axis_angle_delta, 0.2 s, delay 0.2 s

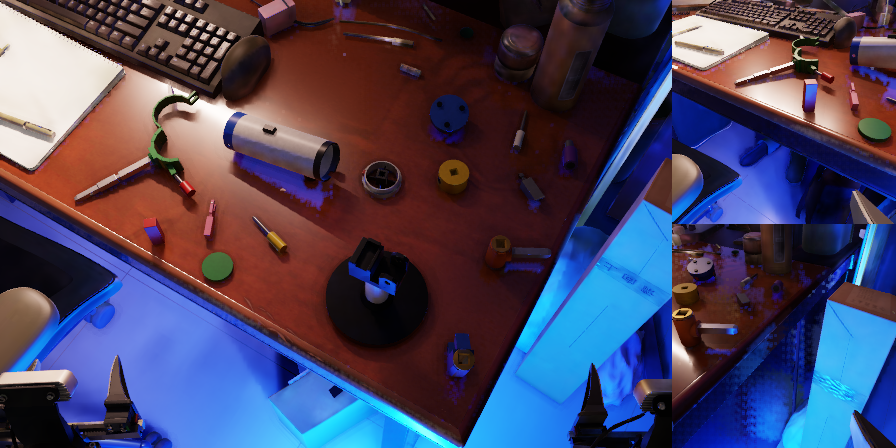R 243 -301 100, 97 1 -22, 1 -100 1, 88. L 240 311 106, 97 5 -23, 6 -100 1, 88. Camera 2 -4 879, 48 4 -88, 2 -100 -3

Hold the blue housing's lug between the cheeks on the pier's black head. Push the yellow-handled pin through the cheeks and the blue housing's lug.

right position: -0.4 1.7 -0.3; rotation: 0.46 0.88 0.14 6.5; gripper: 4.2
left position: 3.0 -1.5 -0.8; rotation: -0.75 0.66 -0.04 6.5; gripper: 3.4
